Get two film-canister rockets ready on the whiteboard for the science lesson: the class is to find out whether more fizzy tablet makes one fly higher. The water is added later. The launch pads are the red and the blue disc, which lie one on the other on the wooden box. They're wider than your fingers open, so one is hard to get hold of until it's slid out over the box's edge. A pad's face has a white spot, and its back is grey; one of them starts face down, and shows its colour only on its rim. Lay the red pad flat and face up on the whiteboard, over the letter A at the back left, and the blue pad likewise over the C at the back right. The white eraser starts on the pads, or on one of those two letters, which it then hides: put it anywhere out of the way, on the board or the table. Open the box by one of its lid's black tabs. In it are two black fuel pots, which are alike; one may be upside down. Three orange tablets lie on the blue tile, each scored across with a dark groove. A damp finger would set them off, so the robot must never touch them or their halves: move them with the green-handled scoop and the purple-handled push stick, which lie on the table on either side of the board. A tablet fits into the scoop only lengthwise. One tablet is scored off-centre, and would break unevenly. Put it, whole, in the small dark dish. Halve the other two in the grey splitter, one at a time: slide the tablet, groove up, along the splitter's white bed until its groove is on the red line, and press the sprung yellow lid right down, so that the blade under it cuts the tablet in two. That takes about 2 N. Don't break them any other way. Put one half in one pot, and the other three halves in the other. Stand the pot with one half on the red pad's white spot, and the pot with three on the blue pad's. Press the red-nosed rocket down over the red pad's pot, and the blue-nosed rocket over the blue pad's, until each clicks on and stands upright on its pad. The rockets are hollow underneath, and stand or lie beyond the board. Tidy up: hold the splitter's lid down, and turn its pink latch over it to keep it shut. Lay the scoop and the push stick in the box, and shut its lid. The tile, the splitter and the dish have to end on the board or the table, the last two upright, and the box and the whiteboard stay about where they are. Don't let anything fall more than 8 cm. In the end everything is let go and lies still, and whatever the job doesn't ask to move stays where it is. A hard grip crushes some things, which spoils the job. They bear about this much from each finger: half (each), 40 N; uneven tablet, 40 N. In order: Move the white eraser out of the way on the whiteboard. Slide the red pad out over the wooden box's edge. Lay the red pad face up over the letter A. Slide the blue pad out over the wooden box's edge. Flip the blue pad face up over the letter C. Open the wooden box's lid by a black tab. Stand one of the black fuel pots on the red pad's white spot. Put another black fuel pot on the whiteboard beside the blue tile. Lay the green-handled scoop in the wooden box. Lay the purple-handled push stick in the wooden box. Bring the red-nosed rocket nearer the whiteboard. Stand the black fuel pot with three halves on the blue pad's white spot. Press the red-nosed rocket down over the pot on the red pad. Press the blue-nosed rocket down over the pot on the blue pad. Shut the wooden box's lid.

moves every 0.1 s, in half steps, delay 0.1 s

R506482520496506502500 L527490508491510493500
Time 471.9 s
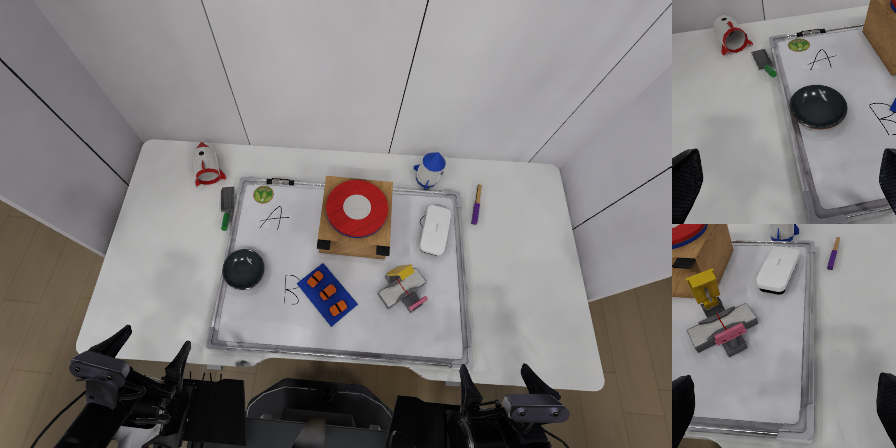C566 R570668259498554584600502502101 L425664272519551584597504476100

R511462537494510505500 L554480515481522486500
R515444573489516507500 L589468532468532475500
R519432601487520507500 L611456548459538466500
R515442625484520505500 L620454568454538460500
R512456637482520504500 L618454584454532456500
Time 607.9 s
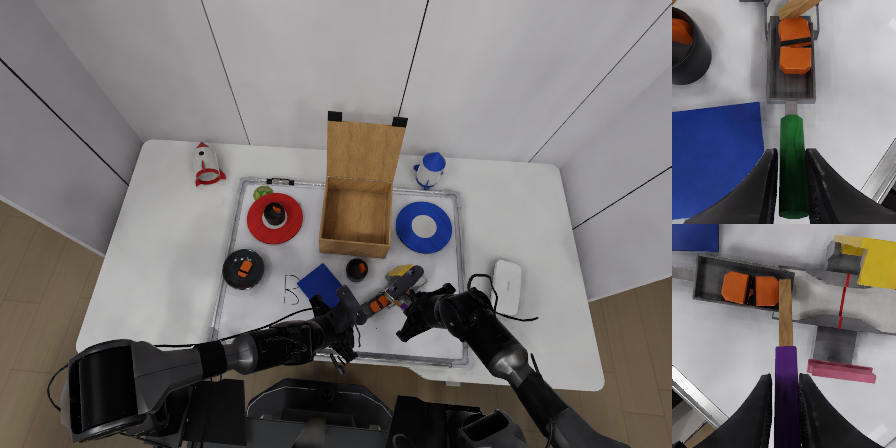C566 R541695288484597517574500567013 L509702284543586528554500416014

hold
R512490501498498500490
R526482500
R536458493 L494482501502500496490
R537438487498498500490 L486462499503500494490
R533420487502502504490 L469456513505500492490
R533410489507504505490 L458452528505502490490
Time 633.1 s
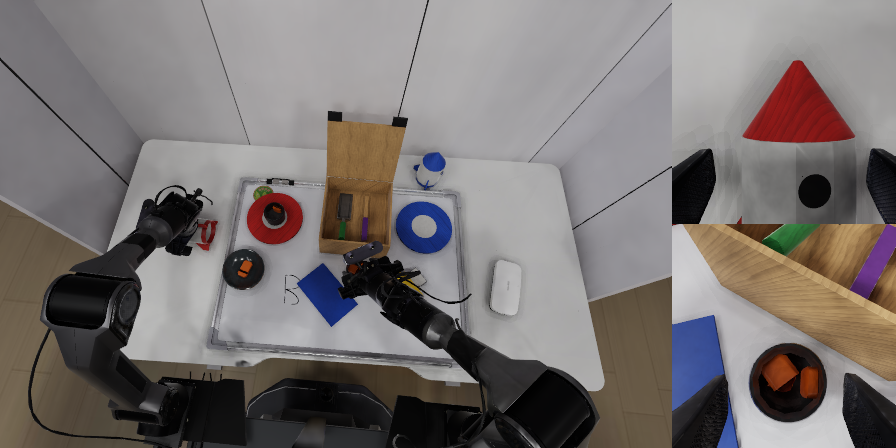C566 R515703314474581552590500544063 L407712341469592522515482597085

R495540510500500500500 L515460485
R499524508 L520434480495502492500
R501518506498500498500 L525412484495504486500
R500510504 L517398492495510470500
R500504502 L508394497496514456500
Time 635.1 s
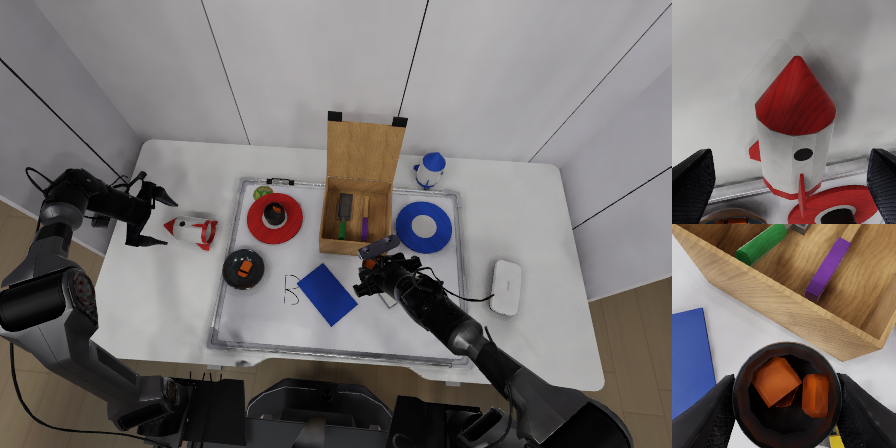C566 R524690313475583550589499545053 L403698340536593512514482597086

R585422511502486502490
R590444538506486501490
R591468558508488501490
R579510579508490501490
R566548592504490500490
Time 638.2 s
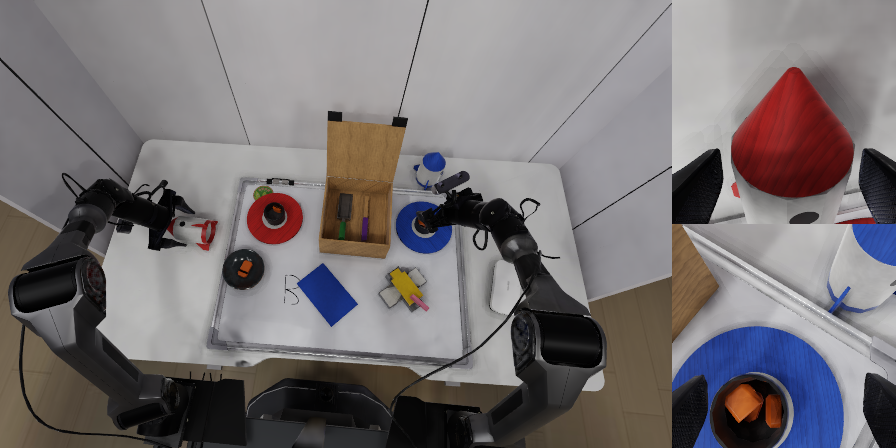C566 R563697355473580553588499547086 L408711342536592512515482597072

R530468612507536507500 L506512499498500500483
R520480587507528505500 L504510500498500500489
R510486563506520503500 L504510500498500500489
R501492534502510502500 L506484497498500498489
R495494516 L508460497
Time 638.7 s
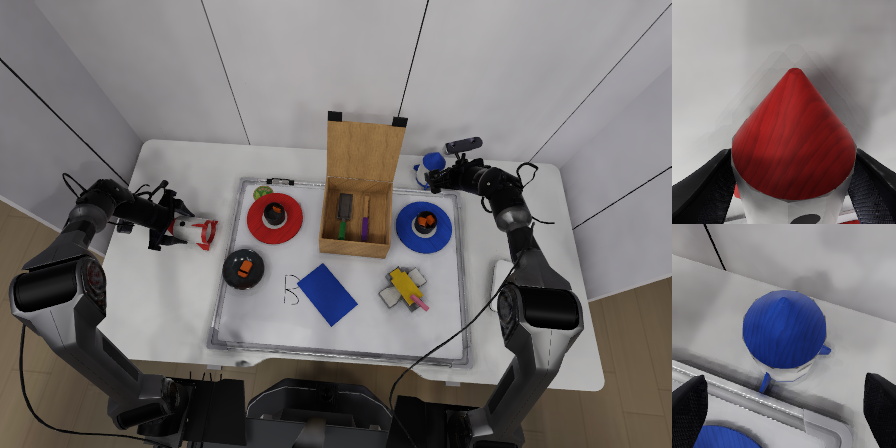C566 R569693374482577562596500527086 L408711342536592512515482597061

R494496505 L517436509506508499490
R494496501 L524414520516514501490
R492498501 L540416539532522501490
R492498499 L551430552542528502490
R494498499 L566442566553534503490
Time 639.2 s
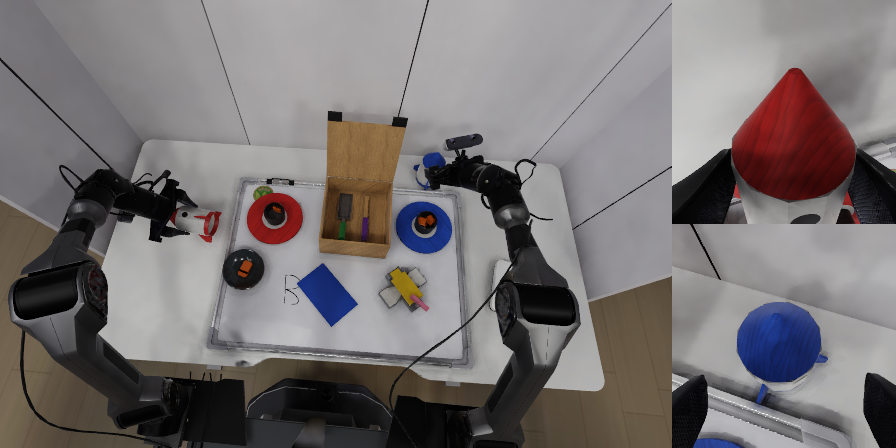C566 R569692376483576562597501526086 L414702346538591516522474594061

L575446578561536505490
L592440584571542510490
L604434585582546515490
L612424582588544524490
L611418576591542532490
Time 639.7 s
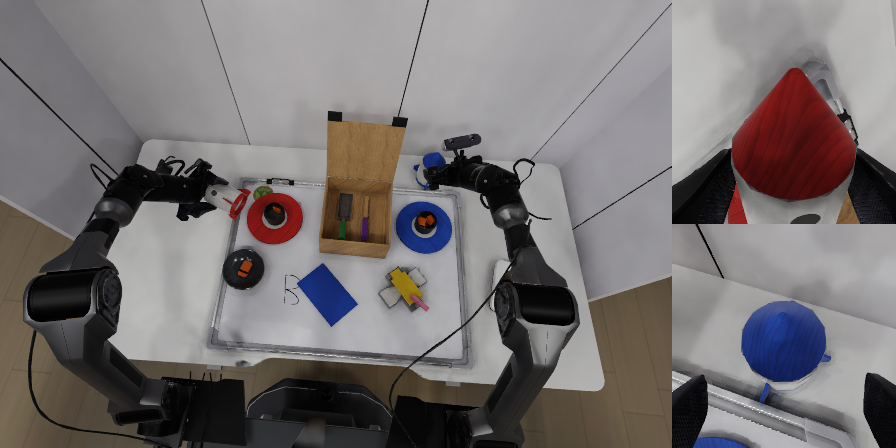C566 R569692376483577562597500526086 L433695361543580542549441564061

L604414563590536544490
L597414550589530552490
L581422527580524565490
L567432506573518574490
L545446486557512571490
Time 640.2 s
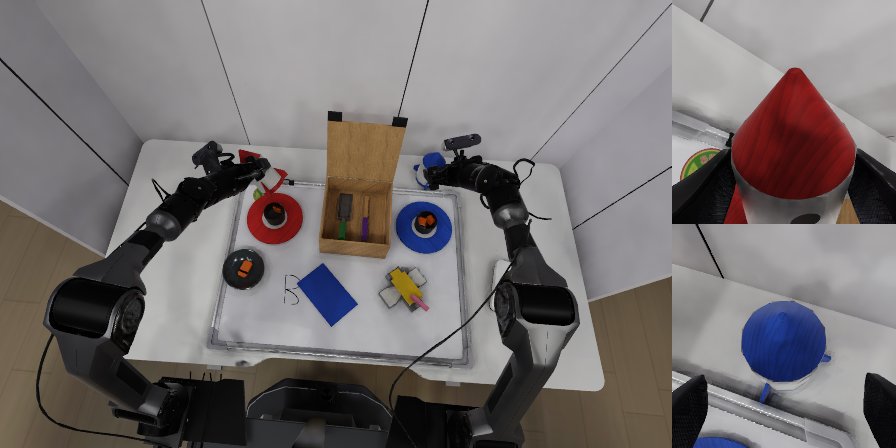C566 R569692376483577562597500526086 L456685371534560572581442510061

L521460484535508555490
L514470473525506558490
L509474471516502549490
L507478469514502541490
L503486470509502533490
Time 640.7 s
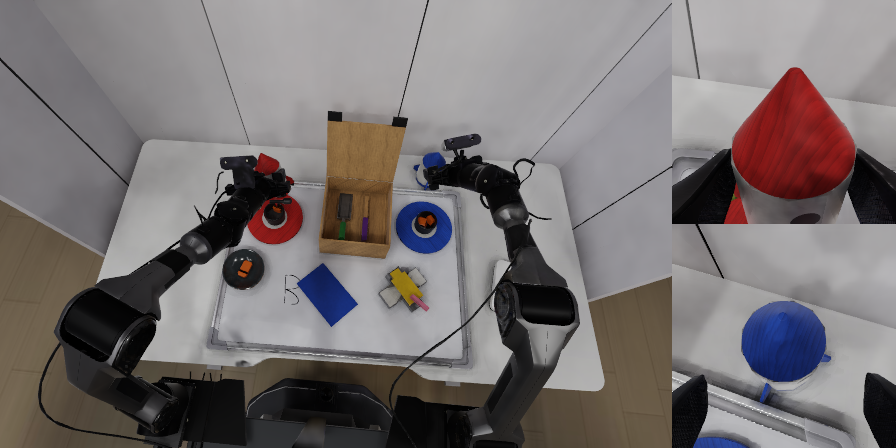C566 R569692376483577562597500526086 L463682365517555582598480494061

L500494472507502532490
L498508478506502524490
L499522486505502516490
L500510496505502508490
L500498502504502504490
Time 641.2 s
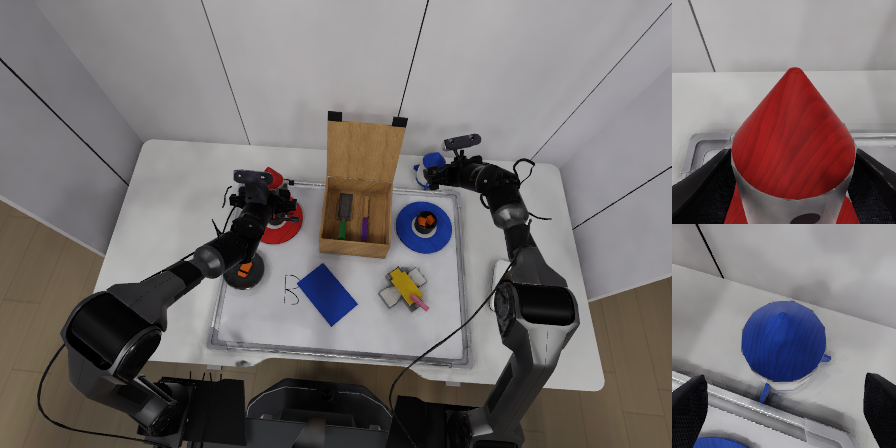C566 R569692376483577562597500526086 L464687359508557582600498491061

L499488506
L499484506
L499484506
L499484506
L498486504
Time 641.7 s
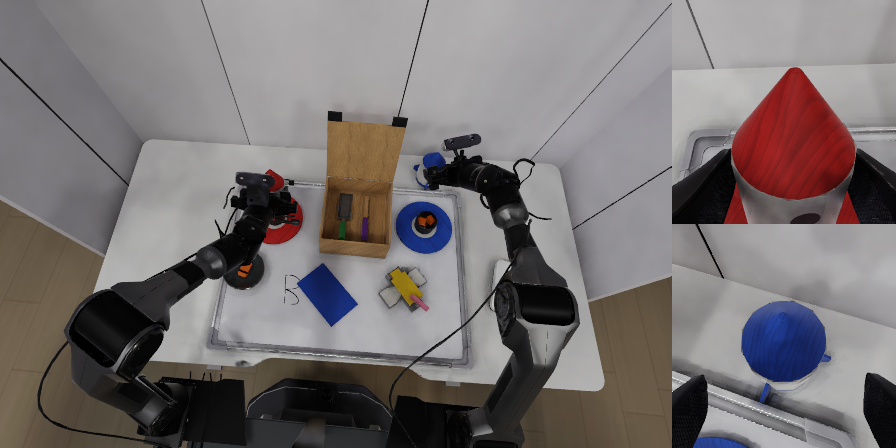C566 R569692376483577562597500526086 L464688359508557582600500490061

L498486504
L498488504
L498490502
L498490502
L500492502
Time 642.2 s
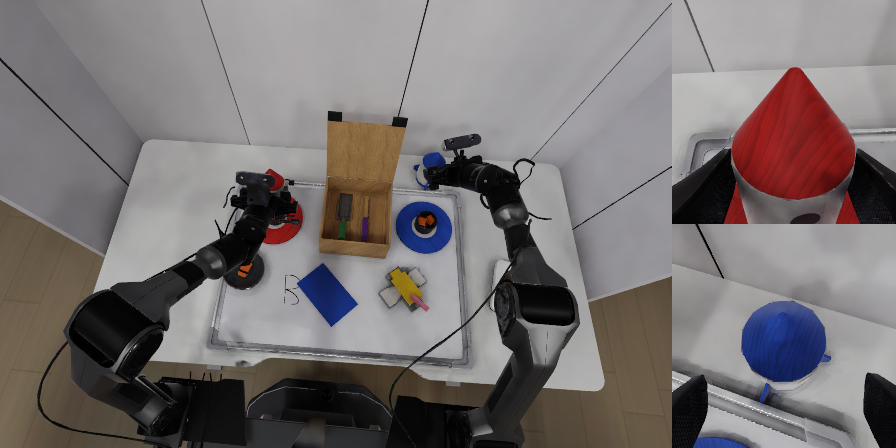C566 R569692376483577562597500526086 L464688359508556582599500490061

L500496502
hold
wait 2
R495514516 L499500494
R493528531 L497500488
R488548541 L497510488
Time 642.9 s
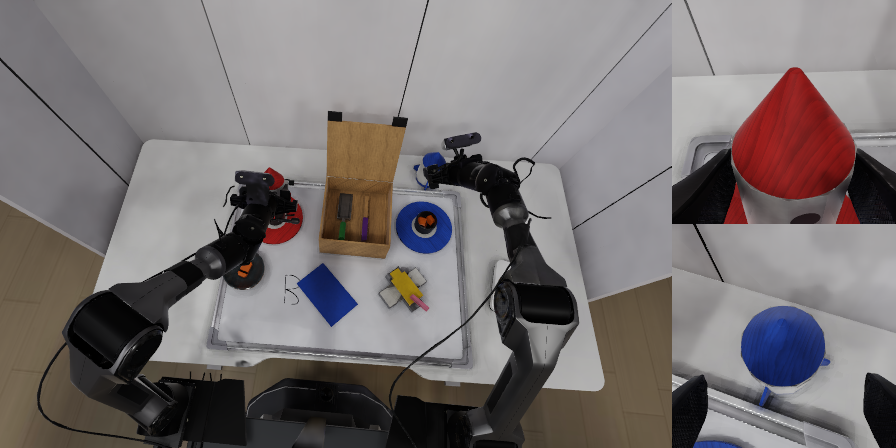C566 R568692377483576563596500526086 L464686360508555583600500490061

R486566543 L497524488494500501490
R487562535 L498524482496500500490
R493548529 L498520478
R496532522 L498516476504500500490
R500522518 L500506476514500499490
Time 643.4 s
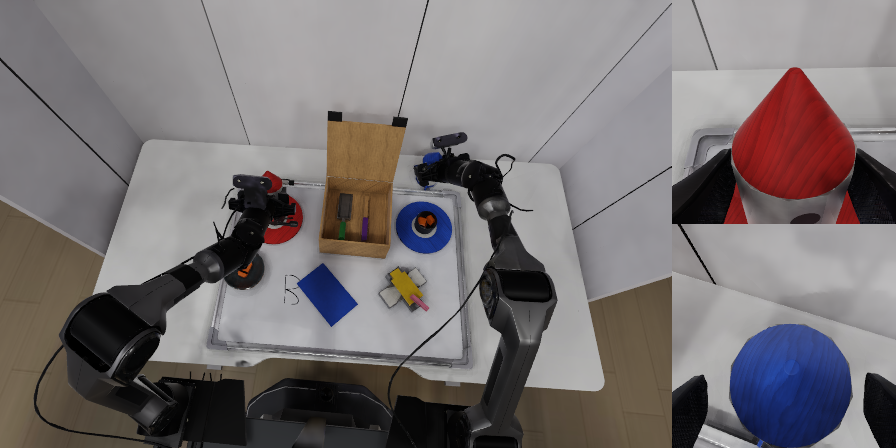C566 R566702384482577561596501527086 L463688358508555583600499491061

R501514512 L500504476522500498490
R503512508 L502504478526500498490
R503508506502500500480 L502506478526500498490
R502508504502500500480 L500510478526500498490
R502508504502500500475 L500526476520502500490
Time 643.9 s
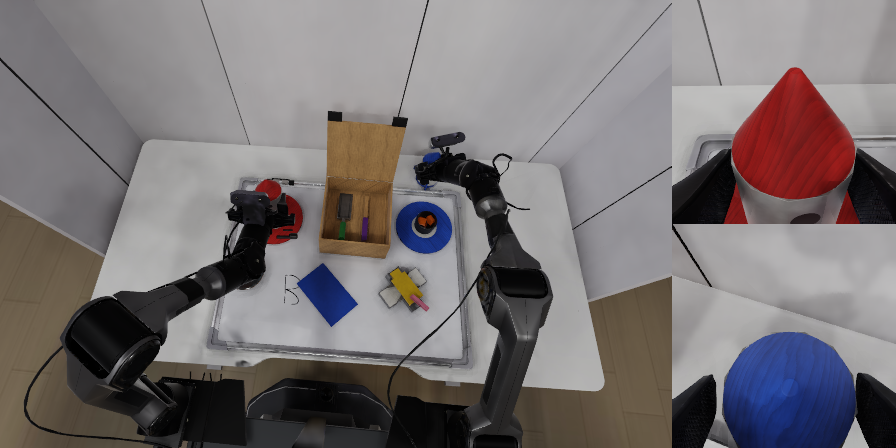C566 R565703385482577561596501527072 L463687354509541591600498491061

R502508504502500500483 L500542476514502503490
R502508502500500500491 L500536482506502503490
R502508502500502500491 L499524488
R500488498498500500491 L497516492
R500470496496500500490 L497516494
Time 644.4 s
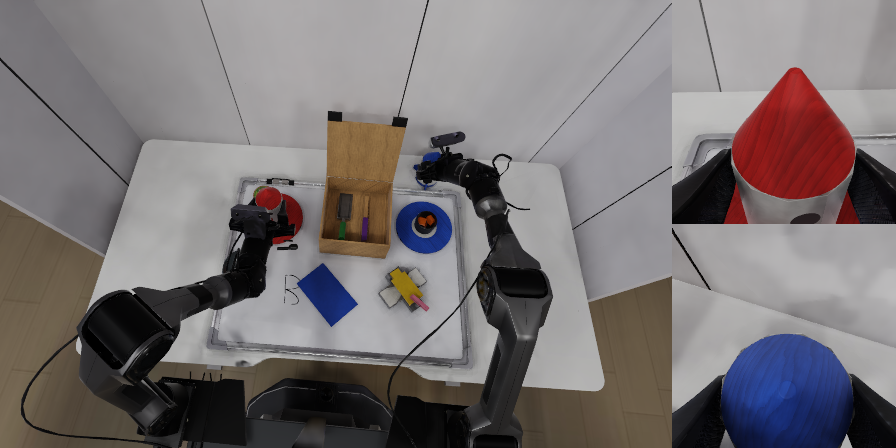C566 R565703386482576562596500527060 L463690351509533594600498491061

R497446488494498501490 L497516494
R494424480494496499490 L497516494
R484422453489482493490 L497514494
R471428426483468487490 L500510496
R459438399478454482490 L500506498
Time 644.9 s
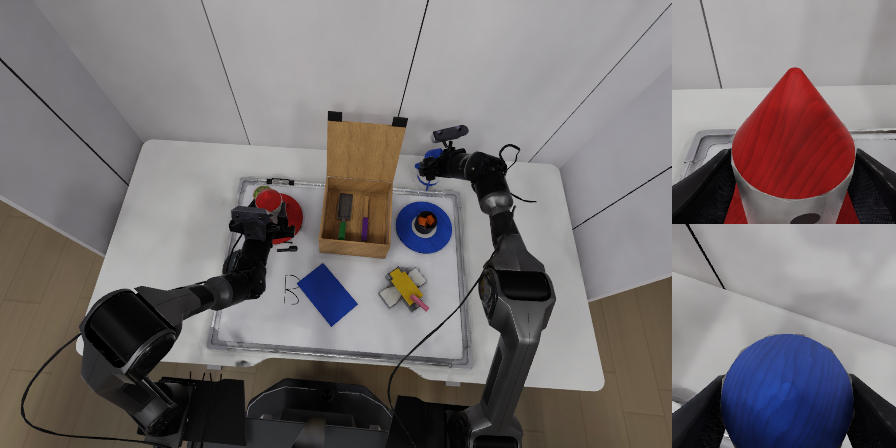C566 R564695382481580557595500531060 L463691350509533594600500490061

R451450380474446480490
R453458374474444482490
R459460373476444484490
R469472394483454489490
R476482412487464493490
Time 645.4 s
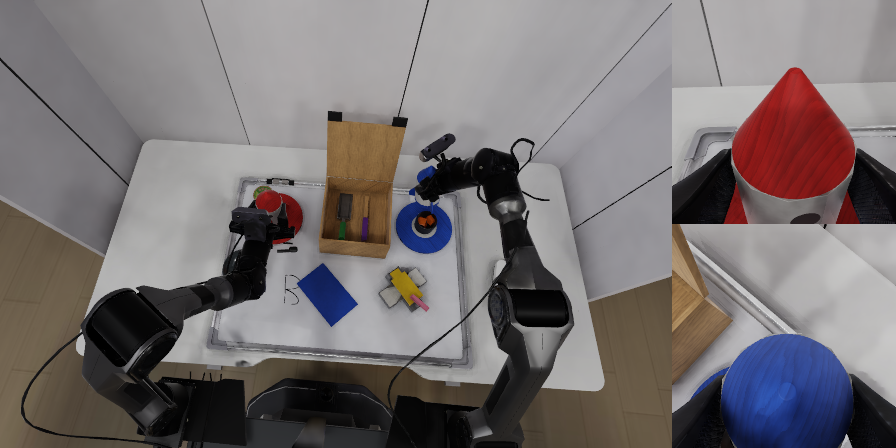C566 R556686360473590535578499563060 L462692350509533594600500490061

R483504443492478497490
R489520465496488498490
R492514481498494500490
R493500491
R494486497
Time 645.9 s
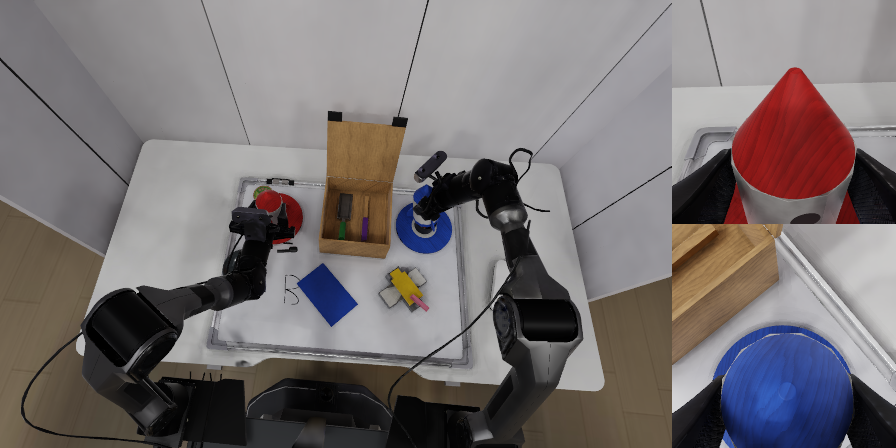C566 R554690351471592527569500572060 L462692350509533594600500490061

R494484497
R493484495
R493484495
R496488496
R498494496
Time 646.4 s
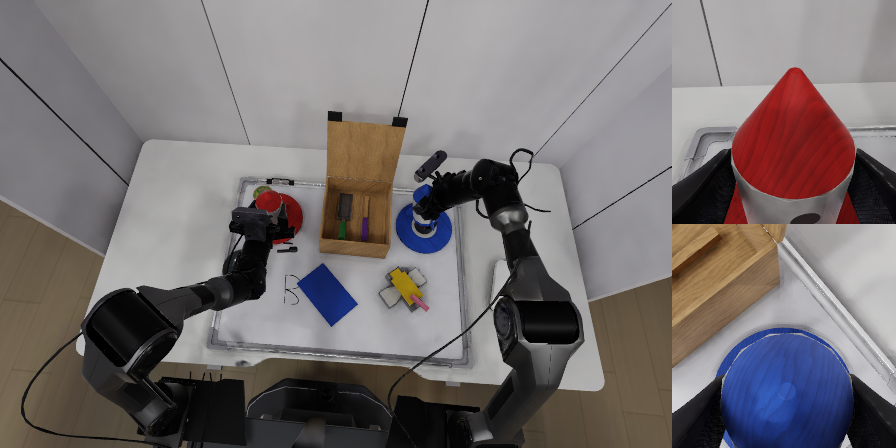C566 R554688351471592528569500572060 L462692350509533594600500490061

hold
hold
hold
hold
R500510500498500498490 L501506506502500498490
R498520502496500496490 L499512512504500498490
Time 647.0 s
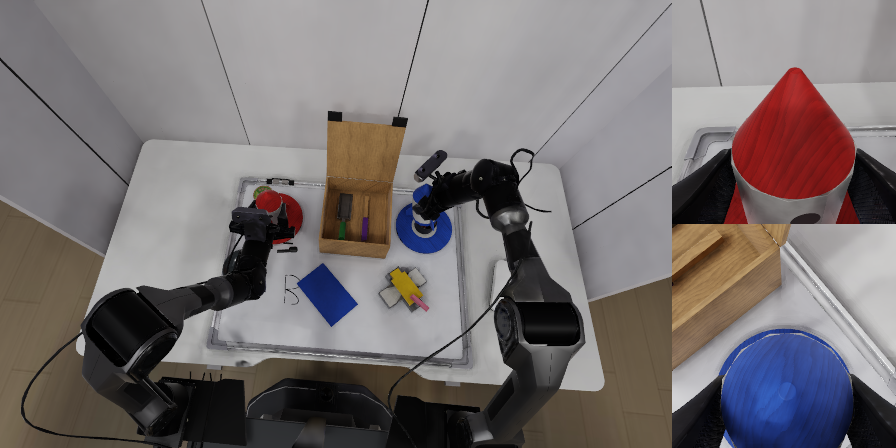C566 R554688351471591528569500572060 L463692350509533594600500490061

R504524500 L497518512
R510526495496500496490 L497522508
R516522495500500498490 L494528505
R520516494502500500490 L494530503
R520510496511500507490 L494522503
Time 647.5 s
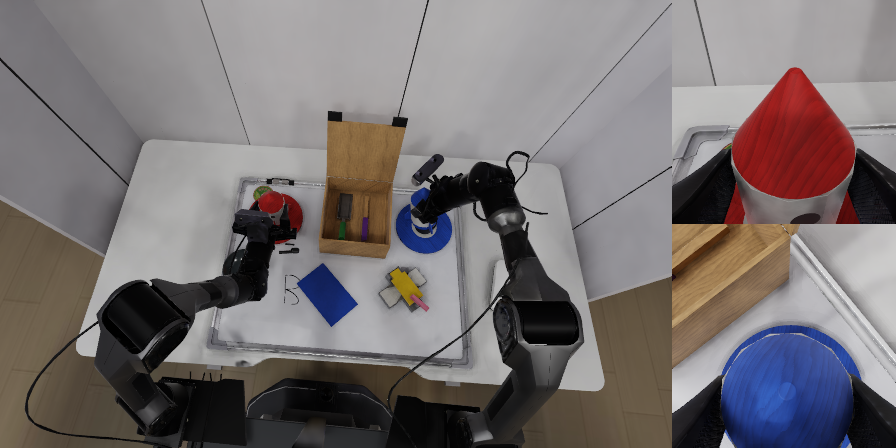C566 R553690350471592527568500574060 L464695351510531595599499489061

R520508494513502515490 L492516501
R520506494518502519490 L492510501
R520504494520502518490 L492510501
R520504496520502518490 L492510501
R522504498520502518490 L492510501
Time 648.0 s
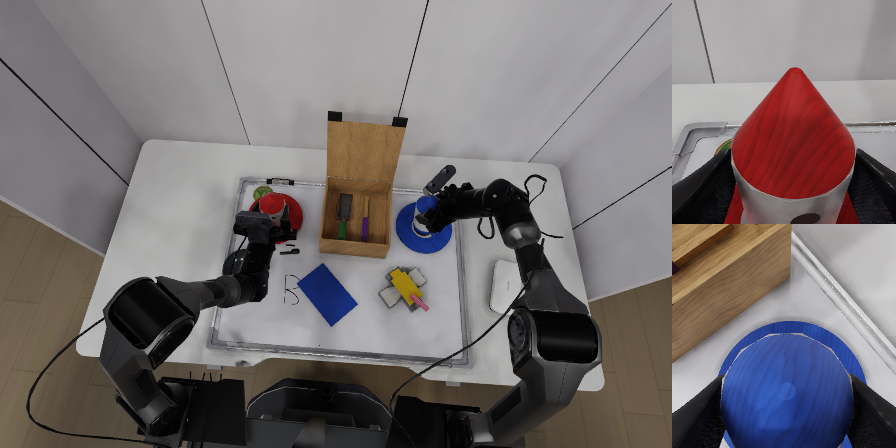C566 R556692347461586534567501574060 L464697351511530595599499489061

R522512494518502517490 L492508501
R521518492515502515490 L494508501
R518512496511502509490 L494508501
R512506501506502503490 L494508501
R510504501 L496508498
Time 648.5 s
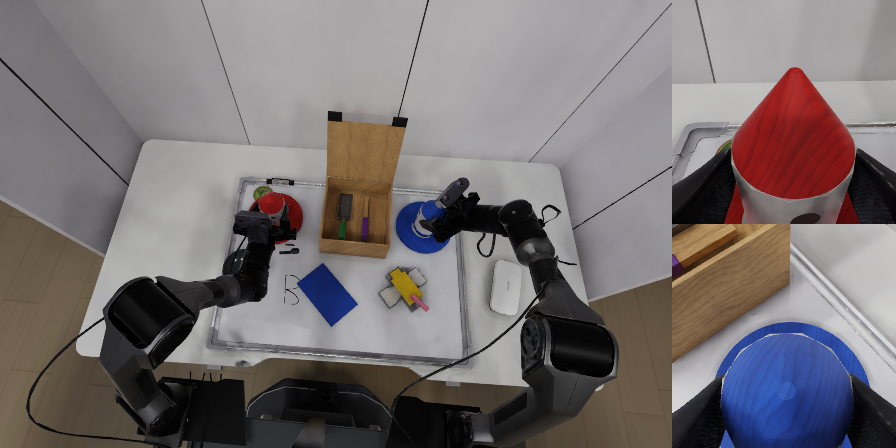C566 R558694345452577543567501574060 L463697352510530595599498490061

R510504503 L498508498
R508504503 L498506498
R510504503 L498506498
R508502501 L498506498
R506502501 L500506498
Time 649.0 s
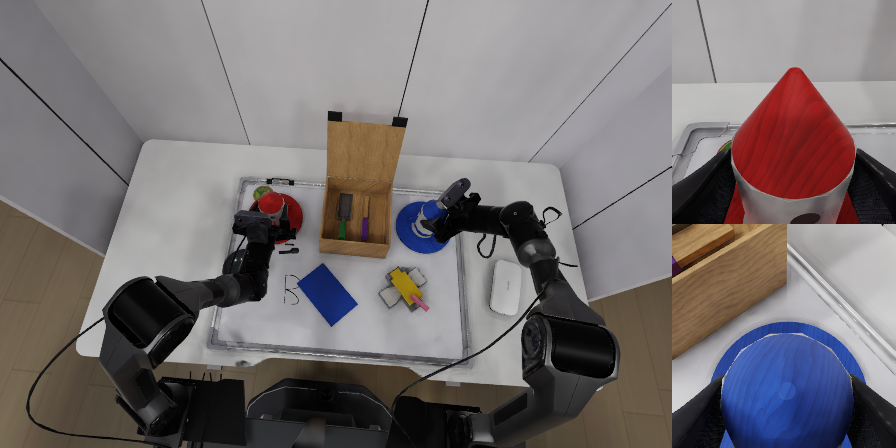C566 R559694345453576544568500574060 L463697352510530595599498490061

L500506498
L500506498
L500504498
L500504498
L500504498
L500504498
L500504500
R494506505500502502490 L500504500498500502525
R489510509 L500504498498500502525
R491516507 L502498500500500500516
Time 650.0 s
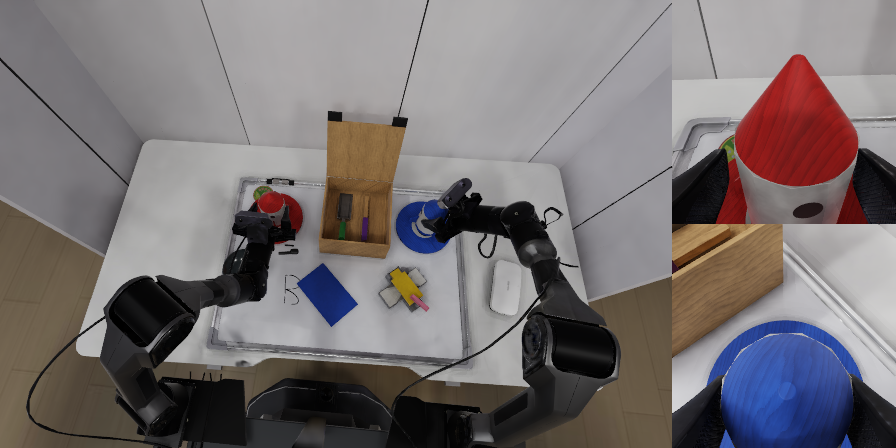C566 R559694346453576544569500573060 L462699351510533594599500490077

R492522505 L505478506508500495500
R492526501 L503464484508498495500
R492528497 L497454462506496495500
R490520497 L495440440504496498500
R490514495 L498432432
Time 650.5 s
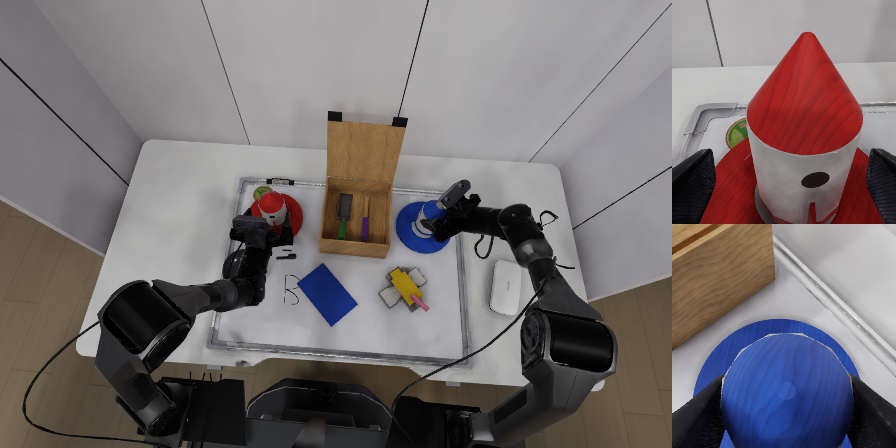C566 R560697347454576546570499572060 L461698347508535593600500491085

R490508497 L516408450508500501500
R490508497 L532388473508502501500
R490508495 L548366494510502501500
R490508495 L557350505514502497500
R492508497 L561344513516504497465
